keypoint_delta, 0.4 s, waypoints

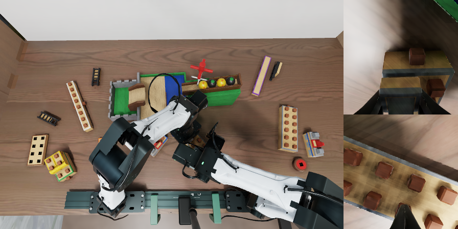R 117 749 101, 16 94 30, 88 0 -48, 0. L 54 756 172, 17 97 -20, 78 -1 63, 30. Camera 806, -2 94 34, 100 2 0

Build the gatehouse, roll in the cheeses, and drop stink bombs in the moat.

R506517492507507475507504475 L504474502506495497526500513
